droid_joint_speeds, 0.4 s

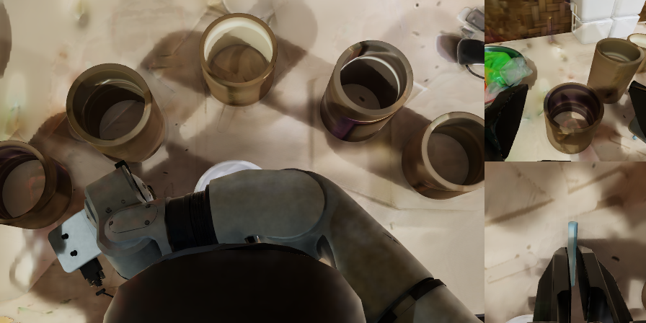R joints -90 19 82 27 11 67 56, 164 128 13, -4 7 -100, 90 43 -1, 5. L joints 11 17 78 -42 -22 49 -82, 157 283 181, 91 -33 -25, -34 -94 2, 82. Camera 112 6 710, 17 -1 -99, -6 -100 0

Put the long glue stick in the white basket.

[-0.40, -0.29, -0.23, -0.65, 0.15, 0.41, 0.25, 1.00, 0.00, 0.00, 0.00, 0.00, 0.00, 0.00, 0.00, 0.00]
